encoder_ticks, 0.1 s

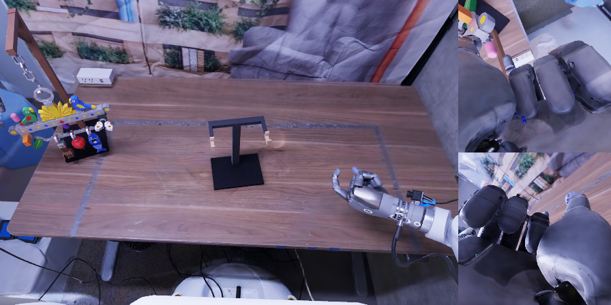R joints -84 -71 0 -95 -132 -30 -47, 483 -290 184, 98 21 -2, 21 -98 -5, 39, tips -52 -140 241, -48 -187 240, -19 -135 143, 4 -133 146, 21 -137 140. L joints 40 80 6 -51 14 -40 -24, 534 667 281, 11 7 -99, 93 35 13, 36, tips -82 144 217, -83 191 218, -35 141 113, -14 141 110, 7 145 107. Camera 30 10 881, 58 4 -81, 6 -100 0
1096,1243,2049,967,544,1707,1516,39,-52,-140,241,-48,-187,240,-19,-135,143,4,-133,146,21,-137,140,2504,2962,2111,1462,2213,1591,1777,36,-82,144,217,-83,191,218,-35,141,113,-14,141,110,7,145,107

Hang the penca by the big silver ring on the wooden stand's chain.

1096,1243,2049,967,544,1707,1516,41,-52,-140,241,-48,-186,240,-19,-135,143,4,-133,146,21,-137,140,2439,2901,2097,1516,2275,1556,1740,35,-82,144,217,-83,191,218,-35,141,113,-14,141,109,7,145,107
